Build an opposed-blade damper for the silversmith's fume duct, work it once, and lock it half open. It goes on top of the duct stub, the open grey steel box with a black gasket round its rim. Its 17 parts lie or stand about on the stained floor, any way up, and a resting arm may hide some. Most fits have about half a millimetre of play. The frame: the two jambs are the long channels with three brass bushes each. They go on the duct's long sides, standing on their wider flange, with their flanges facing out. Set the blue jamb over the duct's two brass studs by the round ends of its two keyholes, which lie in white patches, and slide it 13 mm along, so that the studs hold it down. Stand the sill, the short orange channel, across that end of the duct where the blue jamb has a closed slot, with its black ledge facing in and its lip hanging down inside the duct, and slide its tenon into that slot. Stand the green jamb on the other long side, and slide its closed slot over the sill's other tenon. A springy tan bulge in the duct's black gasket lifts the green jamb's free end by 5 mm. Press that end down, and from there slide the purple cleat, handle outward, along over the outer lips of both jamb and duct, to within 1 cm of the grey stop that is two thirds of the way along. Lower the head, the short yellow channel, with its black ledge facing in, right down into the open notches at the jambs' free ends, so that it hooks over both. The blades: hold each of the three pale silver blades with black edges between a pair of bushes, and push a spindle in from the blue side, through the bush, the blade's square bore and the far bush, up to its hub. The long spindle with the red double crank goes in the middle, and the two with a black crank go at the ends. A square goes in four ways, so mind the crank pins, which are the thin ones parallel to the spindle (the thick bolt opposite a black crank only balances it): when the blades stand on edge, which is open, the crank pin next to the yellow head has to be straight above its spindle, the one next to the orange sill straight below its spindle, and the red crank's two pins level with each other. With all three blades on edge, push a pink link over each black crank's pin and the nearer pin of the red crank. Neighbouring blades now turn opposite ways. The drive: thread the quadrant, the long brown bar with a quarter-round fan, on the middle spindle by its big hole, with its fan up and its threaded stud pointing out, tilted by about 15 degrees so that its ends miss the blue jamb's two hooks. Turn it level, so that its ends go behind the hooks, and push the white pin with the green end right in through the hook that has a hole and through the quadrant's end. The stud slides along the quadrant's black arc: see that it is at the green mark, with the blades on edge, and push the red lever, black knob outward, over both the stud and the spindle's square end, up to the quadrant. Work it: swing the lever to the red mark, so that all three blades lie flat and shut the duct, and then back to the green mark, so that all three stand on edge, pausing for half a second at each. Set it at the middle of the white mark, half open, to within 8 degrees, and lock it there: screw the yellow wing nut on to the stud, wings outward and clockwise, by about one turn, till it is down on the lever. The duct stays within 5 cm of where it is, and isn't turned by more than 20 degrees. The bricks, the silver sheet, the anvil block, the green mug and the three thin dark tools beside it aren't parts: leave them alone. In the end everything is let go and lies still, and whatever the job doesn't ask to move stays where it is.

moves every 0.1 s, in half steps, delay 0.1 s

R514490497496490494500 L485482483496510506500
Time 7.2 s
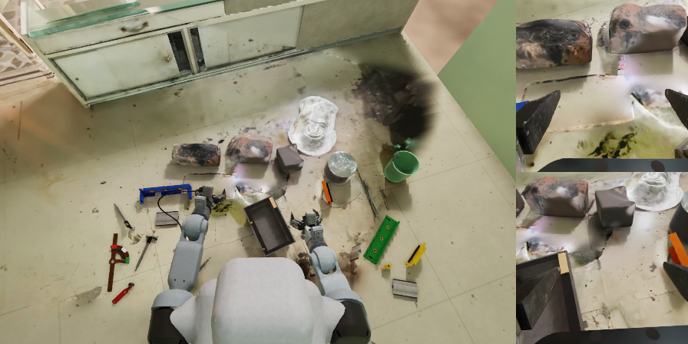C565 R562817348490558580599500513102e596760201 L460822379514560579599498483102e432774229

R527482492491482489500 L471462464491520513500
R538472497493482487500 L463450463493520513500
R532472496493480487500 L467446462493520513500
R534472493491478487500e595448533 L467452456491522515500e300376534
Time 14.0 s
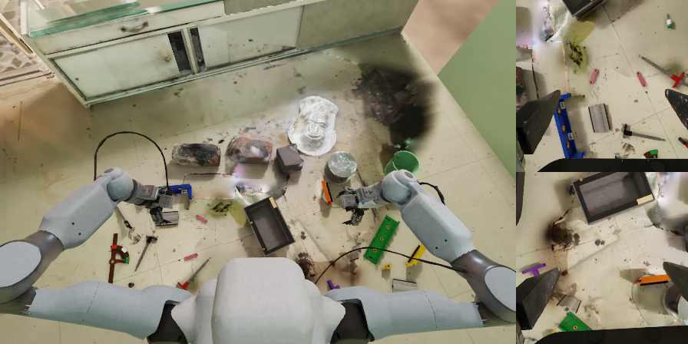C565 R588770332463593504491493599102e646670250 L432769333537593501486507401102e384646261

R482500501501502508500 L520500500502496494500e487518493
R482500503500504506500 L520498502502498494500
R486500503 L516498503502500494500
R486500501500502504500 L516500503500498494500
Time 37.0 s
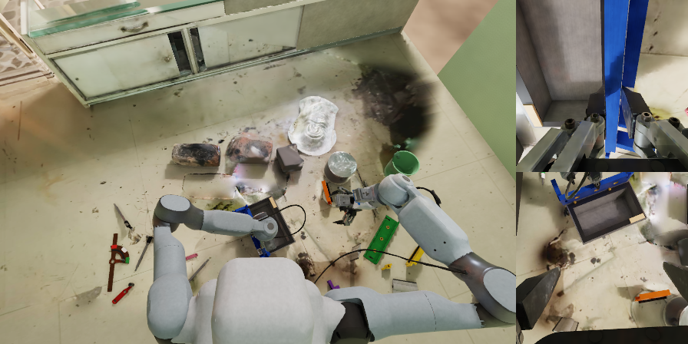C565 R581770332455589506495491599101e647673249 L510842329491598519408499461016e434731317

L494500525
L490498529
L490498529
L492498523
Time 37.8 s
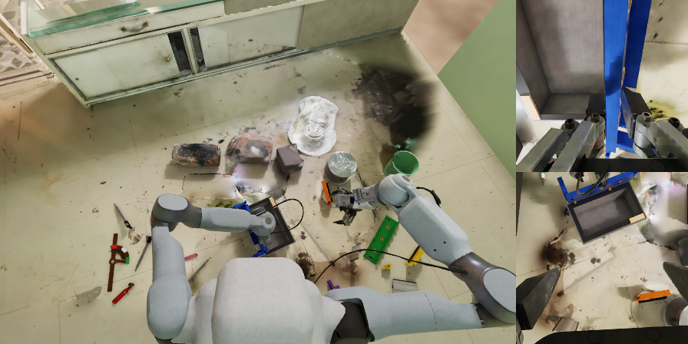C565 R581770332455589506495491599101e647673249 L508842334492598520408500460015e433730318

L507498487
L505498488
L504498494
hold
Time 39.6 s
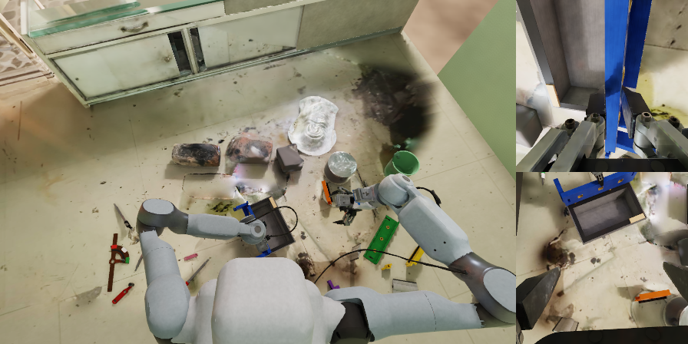C565 R581770332455589506495491599101e647673249 L511837331513595530411524462015e420731311

L505496484505500482490
L503498490502500494490
L504496500
L502498504
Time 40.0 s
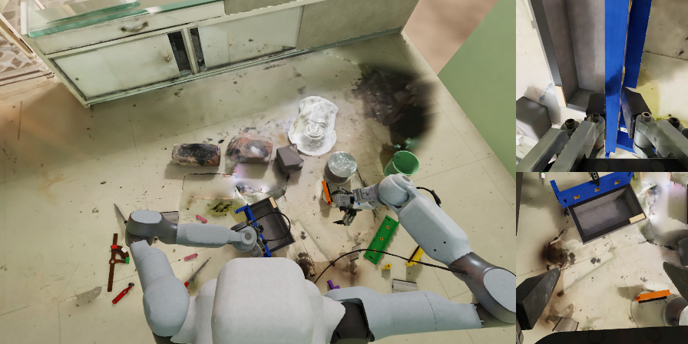C565 R581770332455589506495491599101e647673249 L512837329520593532413532462015e413734305

hold
hold
L504502500
L504504500
L502508500
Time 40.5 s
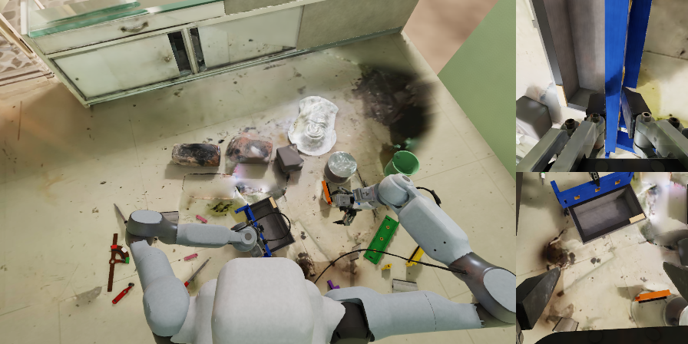C565 R581770332455589506495491599101e647673249 L512837329520593532413532462015e413735304

L500508502e492520481
L498512502e492526477
L496516500
L492514501
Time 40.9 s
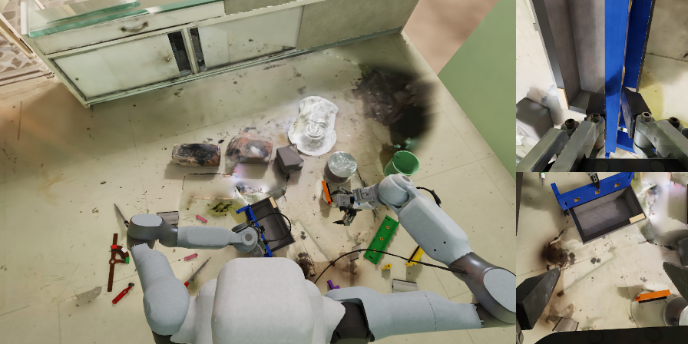C565 R581770332455589506495491599101e647673249 L513839329520592532413532463015e413738302

L496512502
L498514502e497518482
L500514500e496522478
L500508500
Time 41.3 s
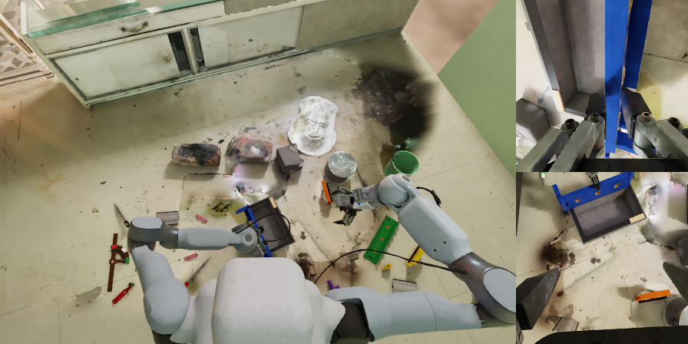C565 R581770332455589506495491599101e647673249 L513841329520592533413532463015e413740300

L498504500
L496502500
L496502500
L496502500
L496502500
L496502500
L496502500
L496502498
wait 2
L498500500
L498498502
L496500502
L496502504e493510487
L495502510e493510485
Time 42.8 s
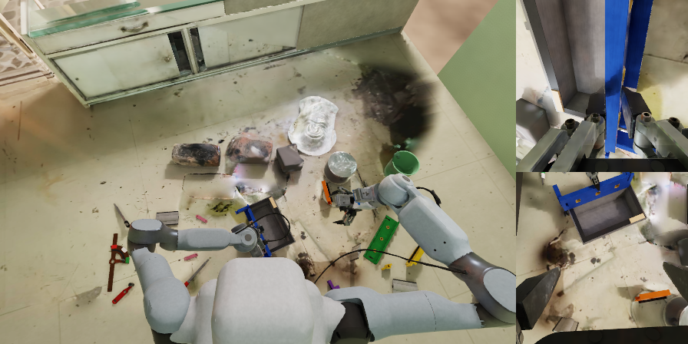C565 R581770332455589506495491599101e647673249 L512841329520592533413532463015e412741299

L493500515
L489500519
L490500523
L486500527
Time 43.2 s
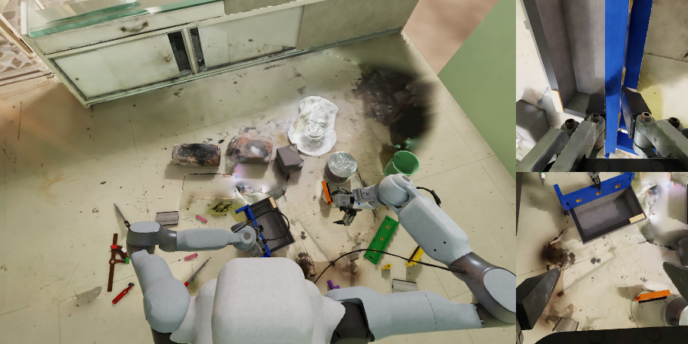C565 R581770332455589506495491599101e647673249 L512841330521593531413532463015e411742297

L485500533
L483500533
L500500500500500500490
hold
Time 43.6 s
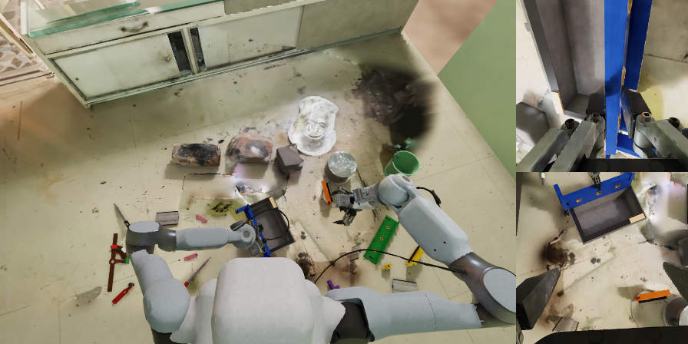C565 R581770332455589506495491599101e647673249 L512841330522593530413532463015e411742297

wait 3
L498500502
L496498500500498500490
L496500500
L496502500
L495502508
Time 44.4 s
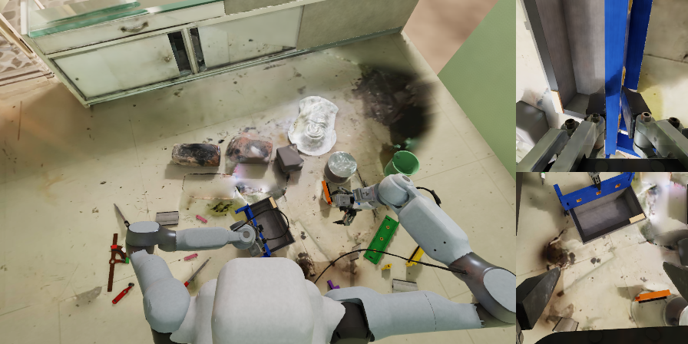C565 R581770332455589506495491599101e647673249 L512841330521593530413532463015e411742297

L491502515
L488502521
L486500525e491500493
L482500531e492500495
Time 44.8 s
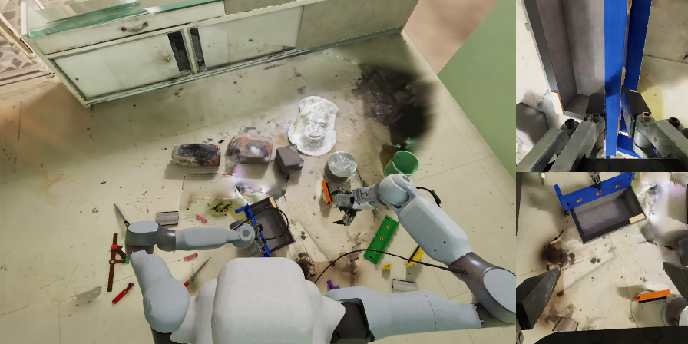C565 R581770332455589506495491599101e647673249 L512841330523593528413532463015e410742297

L481500538
L479500538504496502490
L500500500500500500490
hold
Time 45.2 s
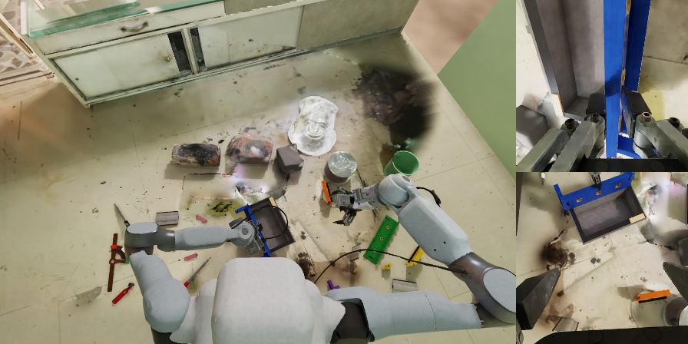C565 R581770332455589506495491599101e647673249 L512841330523593527413532464016e410742296

hold
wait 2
L496500502
L496498500500496498490
L496500500
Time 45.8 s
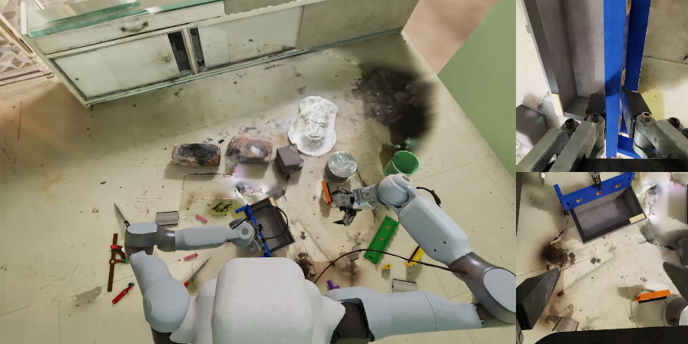C565 R581770332455589506495491599101e647673249 L512841330523593527413533463015e410742296

L496504500
L495502508
L491502515
L489502519
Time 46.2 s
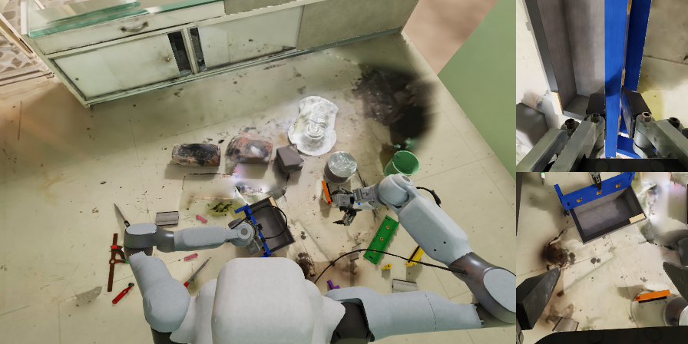C565 R581770332455589506495491599101e647673249 L511841331524593528413533462015e409742296

L490502521
L489502519
L488500523
L486500525
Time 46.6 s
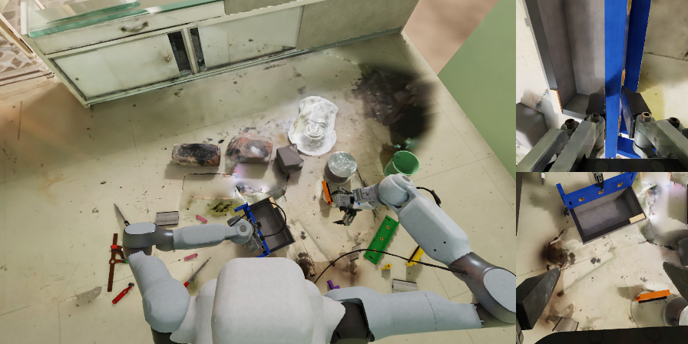C565 R581770332455589506495491599101e647673249 L511841332524593526413533463015e409742296

L488500521
L491500515
L493500511
L494500506
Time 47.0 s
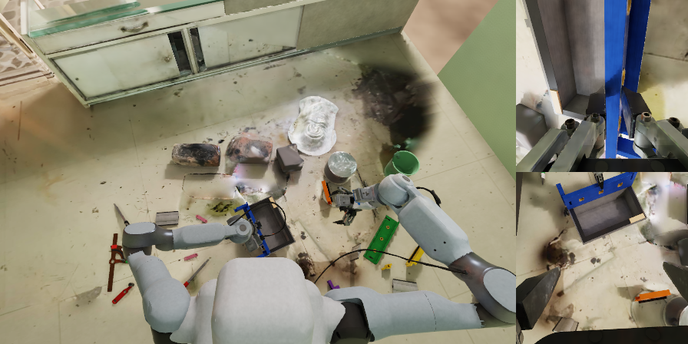C565 R581770332455589506495491599101e647673249 L511841332524593526413533463015e409741296

L494500506
L495500508
L495500508
L495500508
L495500508
L495500508
L495500508
L495500508
R505502508502504500500e502506498 L495500508
R516508531508514503500e505522488 L495500508
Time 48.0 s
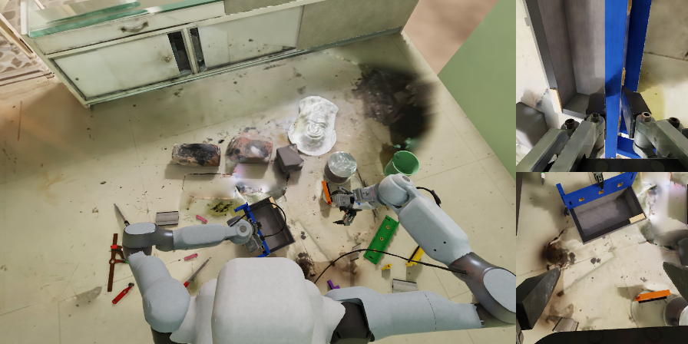C565 R582770333455589507496490599101e647675248 L511841332524593527413533462015e409742296

R537518561515526509500e510548473 L495500508
R561530586521540510500e513576461 L495500508
R582540602527552512500e510598451 L495500508
R599554607529560514500e502620448 L495500508
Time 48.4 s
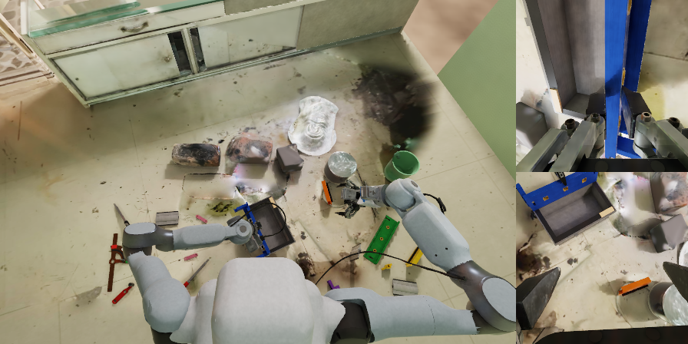C565 R592775350455583532522476595101e648688242 L511841332524593527413533462015e409742296

R618574603527566516500e492632448 L495500508
R618598599525570516500e477652462 L495500508
R610626580519570515500e459662469 L495500508
R589640559517566513500e444662478 L495500508
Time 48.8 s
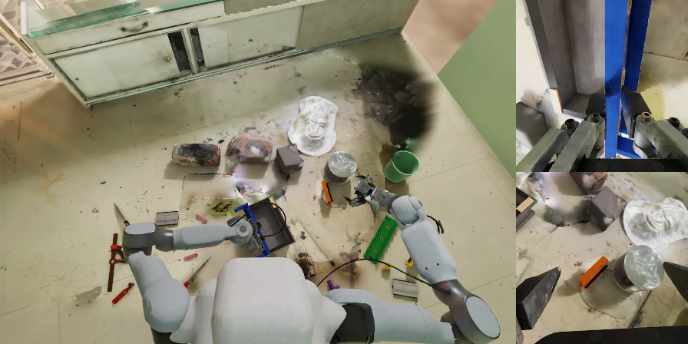C565 R615793369471570565565464567101e644716234 L511841332524593527413533462015e409742296

R562656543511562511500e427658490 L495500508
R526666528505556510500e414650505 L495500508
R490662523503548508500e405636515 L495500508
R457652515498540506500e400618524 L495500508
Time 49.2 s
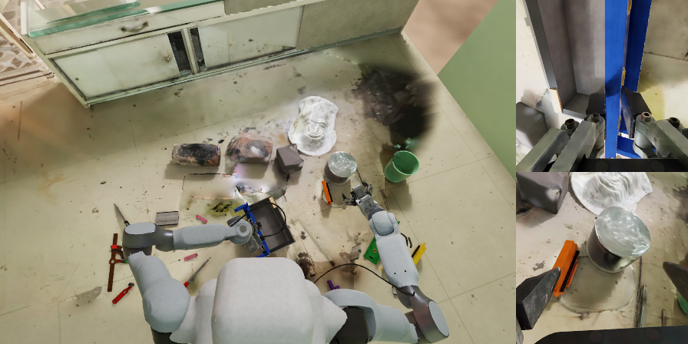C565 R623824377497565576588465533101e628746234 L511841332524593527413533462015e409742296

R433634513496532504500e402600530 L495500508
R421606514496524502500e408580531 L495500508
R423580512496518500500e422560528 L495500508
R437556509498512500500e440540523 L495500508
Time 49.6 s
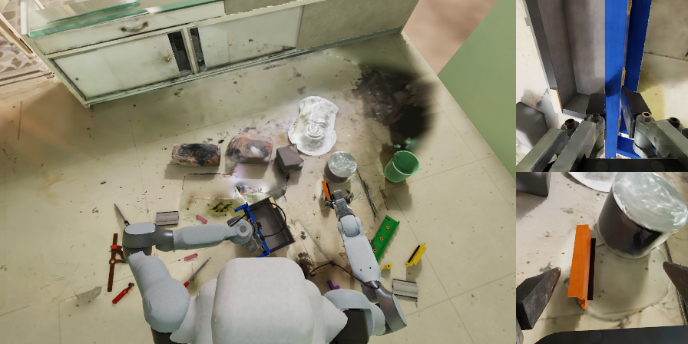C565 R609846379510566574593467517101e612763238 L511841332524593527413533462015e409742296

R458532505498506500500e465522515 L495500508
R484514501e484508505 L495500508
L495500508
L495500508
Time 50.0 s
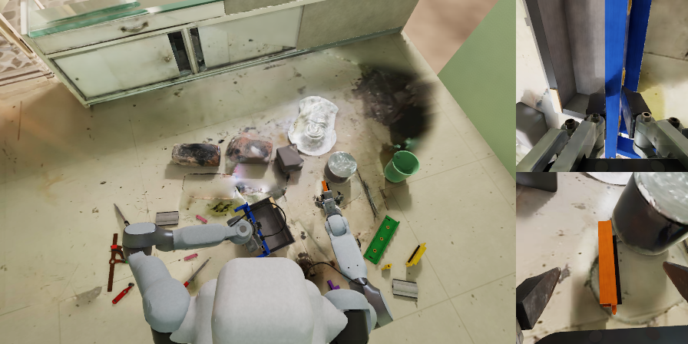C565 R604850380512567573593467515101e606767241 L511841332524593527413533462015e409742296

L495500508
L495500508
L495500508
L495500508
L495500508
L495500508
R501514508500500500460 L496500504500500502514
R501528514502500500460 L498502502500500500514
R499532516500500500460 L500500502500500498512
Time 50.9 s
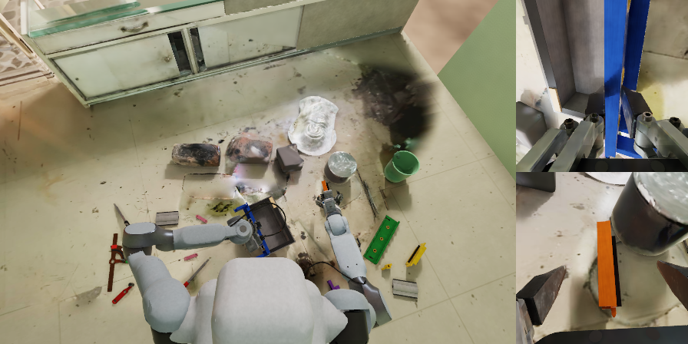C565 R605852382512566574593467514072e605767242 L510842333523593527413533462025e409741296

R501534512498500500463 L504500496
R501524514500498500475 L503492492
R501522512500498500486 L503484488
R499516508 L501474486
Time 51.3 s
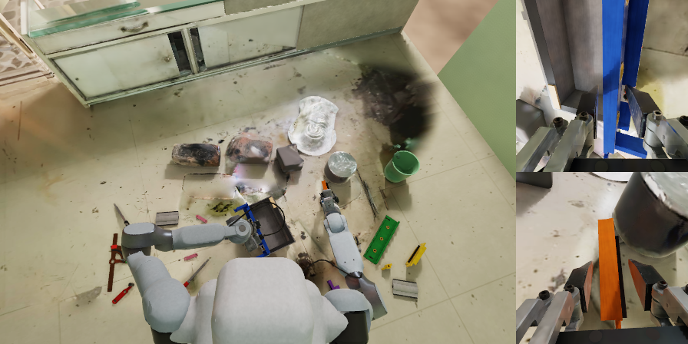C565 R605857385512566574593467515036e603768246 L509840333524593528413533462028e408741295

R496510506 L499470486
R496508504 L501472488
R496506502 L503478488
R498504502 L503482490
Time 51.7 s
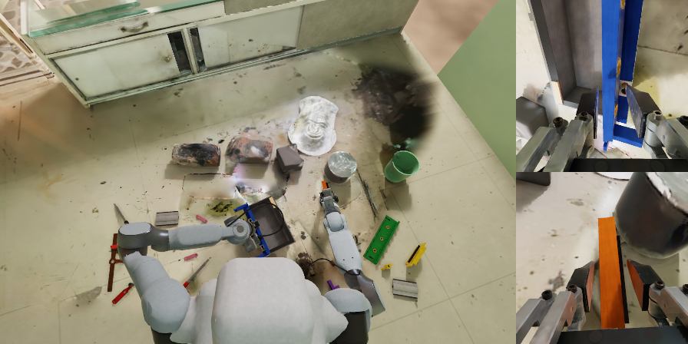C565 R605858386512566574593467514036e602769248 L508836331524593528414533462028e405739295

R496504502 L501484490
R496504502 L501488492
R496506504 L503492492
R499510508 L506498494
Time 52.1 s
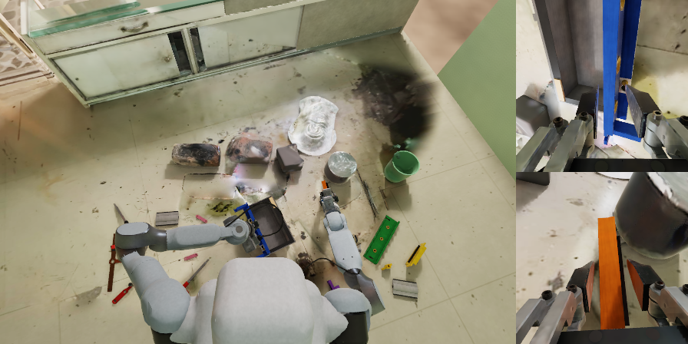C565 R606859387512566574593467515036e602769249 L508834331524593528414533462028e405738295

R496508506 L506498494
R496506500 L506498494
R496502498 L506498494
R496502500 L504498496
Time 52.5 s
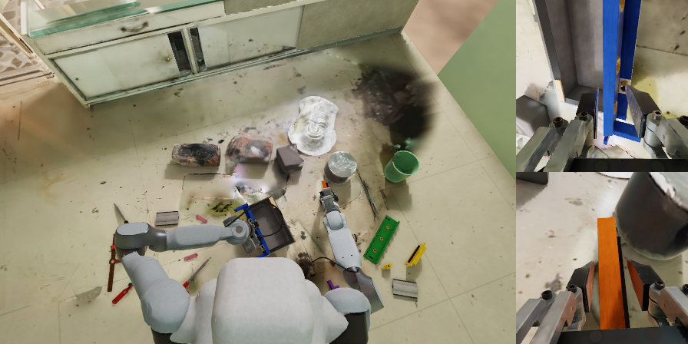C565 R606860388512566574593467514036e601769251 L508833330524593527414533462028e404738295

R496502498 L504500498
R496502498
hold
R498500500500500500472
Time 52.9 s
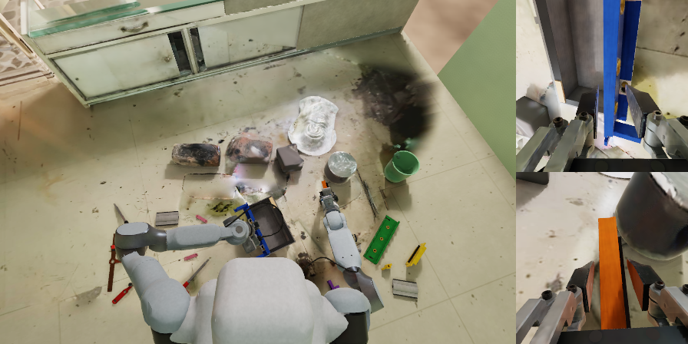C565 R606860388512566574593467515036e601769251 L508833330524593527414533462028e404738295

R498500500500500500472
R498500500500500500480
R500500500500500500488
R500500500500500500488
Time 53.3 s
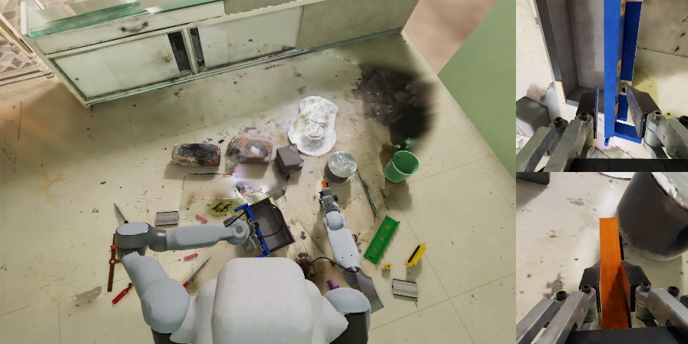C565 R605860388512566574593467515020e601769250 L509833330524593527414533462028e405738295

R500500500500500500488
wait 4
R500490500
R500480500
R502458502
R506440506
R509426509
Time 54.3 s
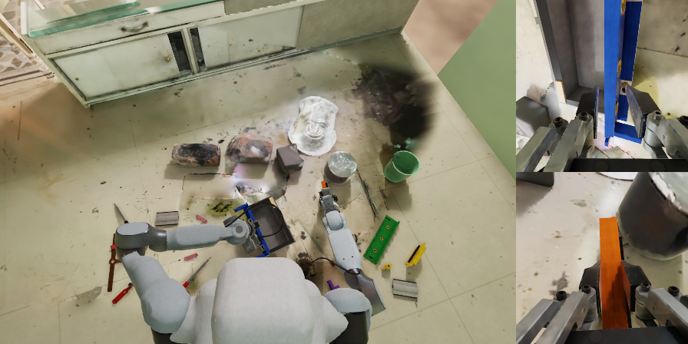C565 R604855386512568573593467516020e603768248 L509833330524593527414533462028e405738295

R507420510
R507446508
R505474508
R506494504
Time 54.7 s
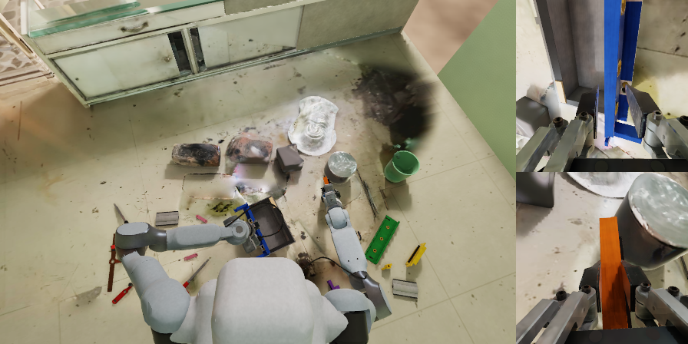C565 R604846387511567573593467515020e606766246 L509833330524593527414533462028e405738295

R508494503
R508494503
R508494503
R506494504
R504496504
R502496502
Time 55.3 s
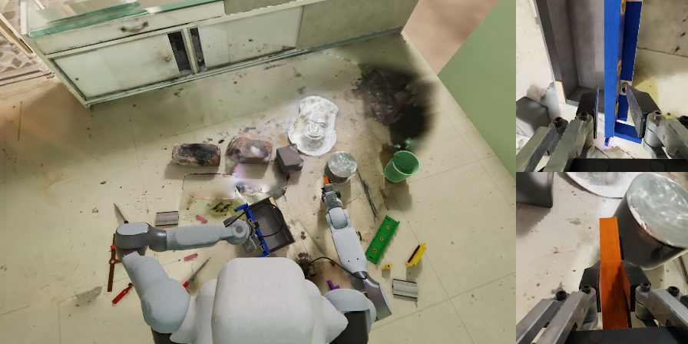C565 R605846387512567574593467515020e606766246 L509833330524593527414533462028e405738295

R502498502
hold
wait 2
R480492479496486500490 L496486496491496491500
R463484459494472502490 L491472491484490481500
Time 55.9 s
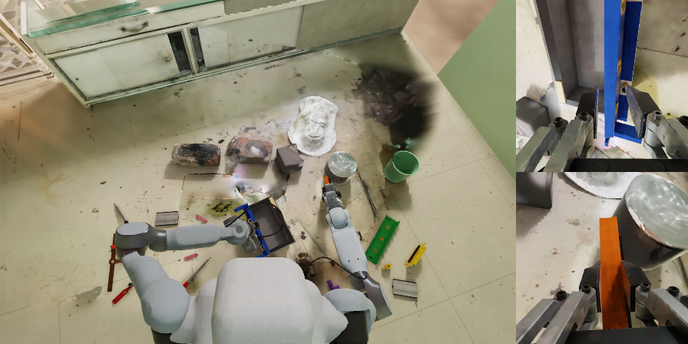C565 R604845386509567574593467518020e609765244 L509833328527593524415535461028e403737293

R454482447494464502490 L480474500482486477500
R448482446492464503490 L483488493480486475500
R446482444492464503490 L480498496480484477500
R446480446494464504490 L477502494480484477500
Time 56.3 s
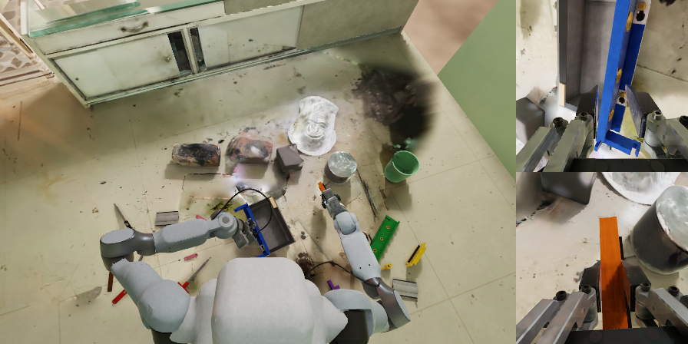C565 R595840376490570570586470542020e619757239 L507829327541590514426542447028e395735286

R448484444492464505490 L479500494480486475500
R451484444492464503490 L475502494480486475500
R452482446492464503490 L476502496480484477500
R450484444492464503490 L476504496478484478500
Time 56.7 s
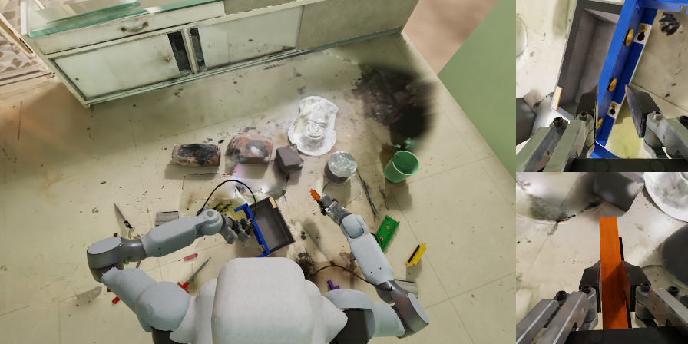C565 R586836366471573562573475564020e627748237 L505829324557582506440546434028e389733279

R450484444492464503490 L478504496478484476500
R451484442492464503490 L476506496480484477500
R451484444492466503490 L475506494480486477500
R452482448494466502490 L477504494478486478500
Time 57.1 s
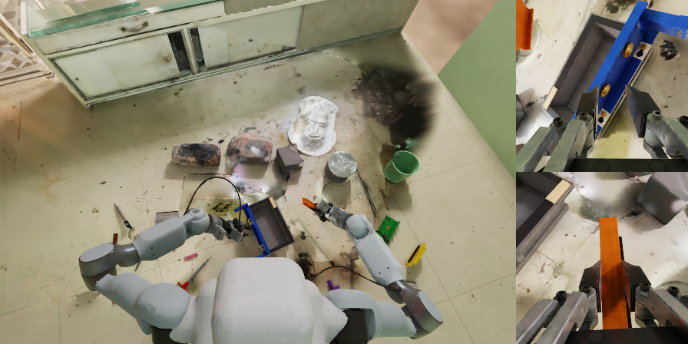C565 R576833355456575549555480581020e633741238 L503828322571570500456544422028e386732274

R452482446494464504490 L474506498480486479500
R454482445492464503490 L476506496482486479500
R456482445492466503490 L478508496483486481500
R452480448492464505490 L480508496485488483500
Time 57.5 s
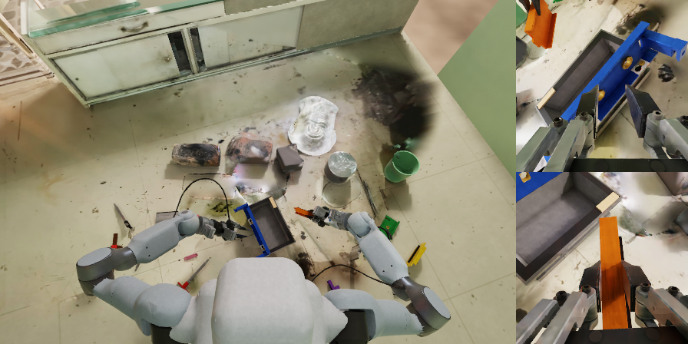C565 R567828344444576533534485593020e636737241 L500827321582558498470539413028e385732271

R454482445492464503490 L484506499491494493500
R454482447494466502490 L490506501
R454482445494466502490 L496500502
R451482444492464503490
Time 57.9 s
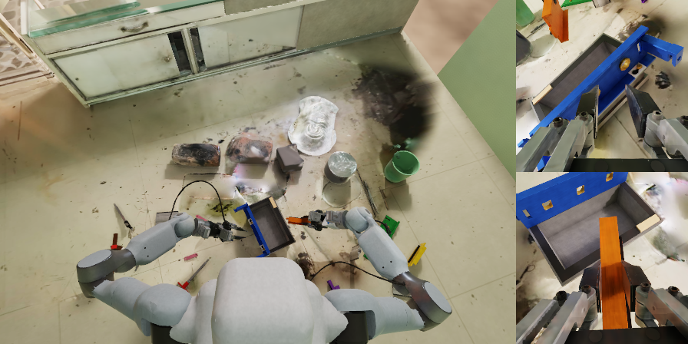C565 R558825333436576514510490599020e636736245 L498828320584555498474536411028e385733269

R452480446492464505490
R450480448492464505490
R452482446492466505490
R450482446492466505490
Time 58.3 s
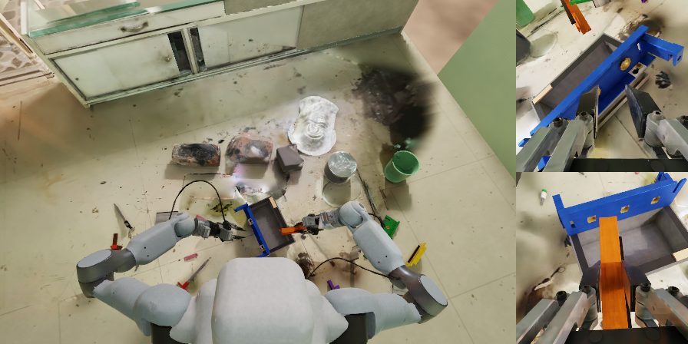C565 R549820322433574493485495599020e635738250 L498828321584555498474536411028e385733270

R452490446492466503490
R452496450494466504490
R463514461494474504490e489506539
R476532472496484502490e491500535
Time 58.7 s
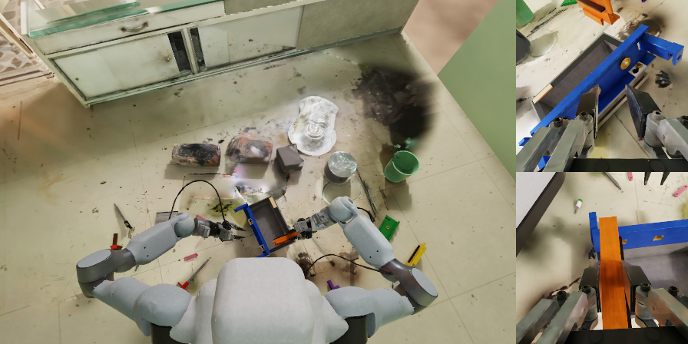C565 R541819313435572476463498593020e632741256 L498828321584555498474536411028e385733270

R491542485496492498490
R493542490
R496536494
R498534494e499498512
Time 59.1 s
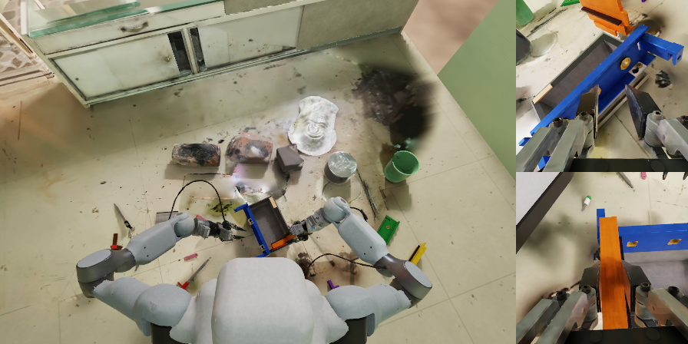C565 R540827312436572473460499592020e630742260 L498828321584555498474536411028e385733270

R498522494e503490514
R502518494
R502518498
R500518496
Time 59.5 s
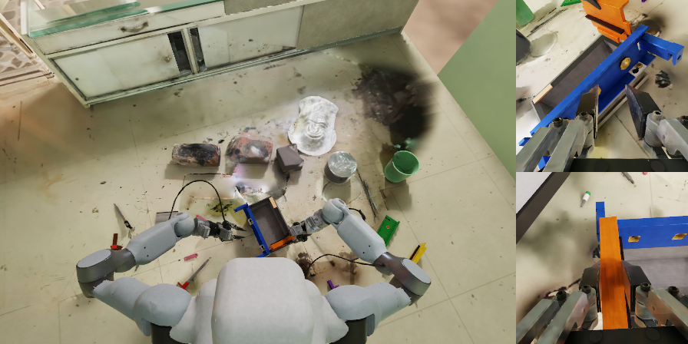C565 R540831312436572473460499592020e630742261 L498828321584555498474536411028e385733270

R496516494
R496516494
R495514492e503494510
R497514492e503492512
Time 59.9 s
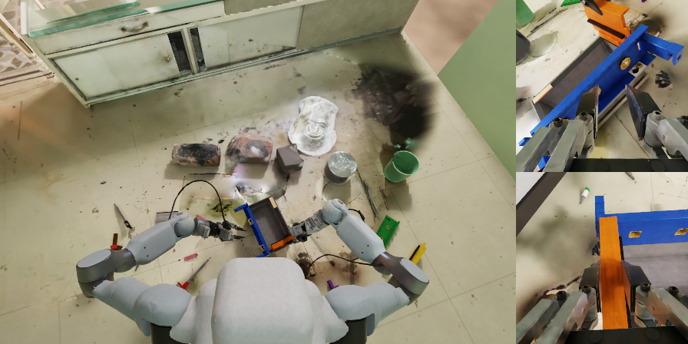C565 R539833312436572473460499592020e629743262 L498828321584555498474536411028e385733270

R502516496
R502512496
R498506496
R496502496
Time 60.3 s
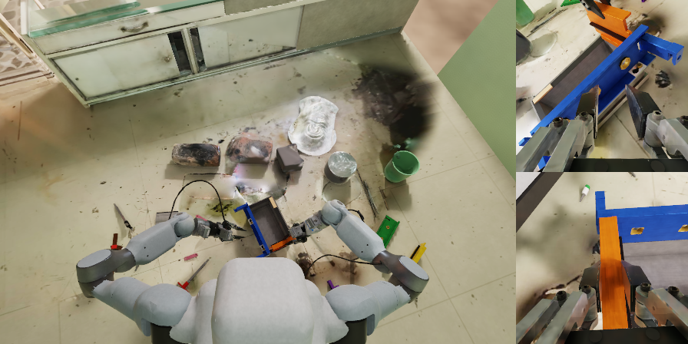C565 R540835312436572473460500592020e629742263 L498828321584555498474536411028e385733270

R496502496
R496502494
R496502494
R496502496
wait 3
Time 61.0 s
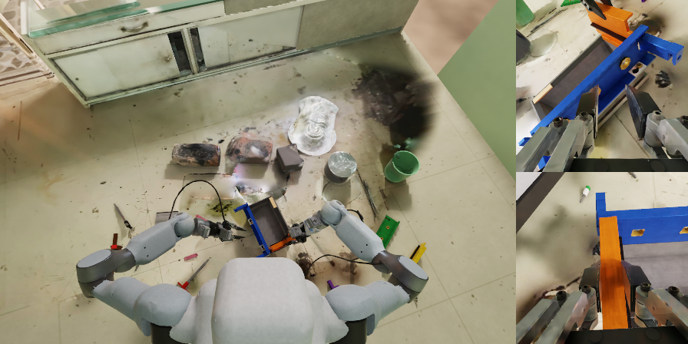C565 R539835311436572472460500592020e629742263 L498828321584555498474536411028e385733270

hold
R502506500
R502512500
R502510498
R500510498
R500512500500498502490
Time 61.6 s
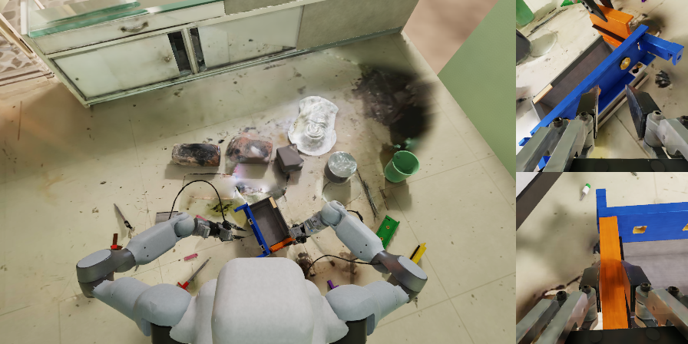C565 R540837311436572472460500592020e629743263 L498828321584555498474536411028e385733270

R500510500
R502510500
R502510498
R498510496e502494506
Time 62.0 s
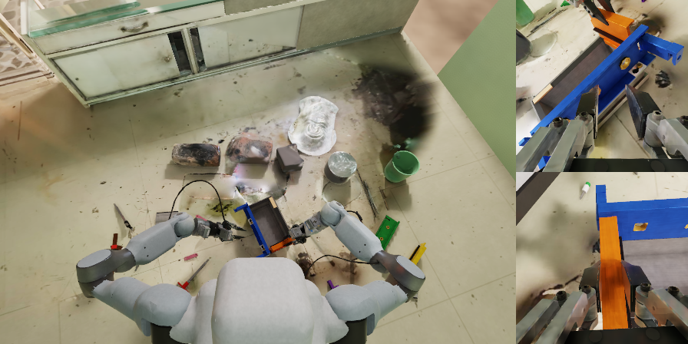C565 R540839311436571472460500591020e628744264 L498828321584555498474536411028e385733270

R496508494e502494506
hold
R504500502
R504500502
